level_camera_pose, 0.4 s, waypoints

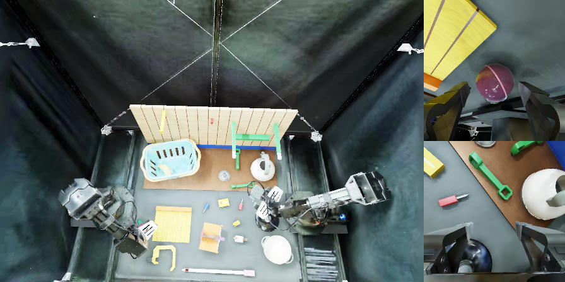R 261 1150 265, -21 86 47, 61 -25 75, 64. L -293 1203 131, -23 85 47, -77 14 -63, 63. Camera 1228, 2 90 44, 100 -2 0
R565787316479586547561475575064 L427801283477585547423514437063

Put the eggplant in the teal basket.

L427801283477586547424514437008
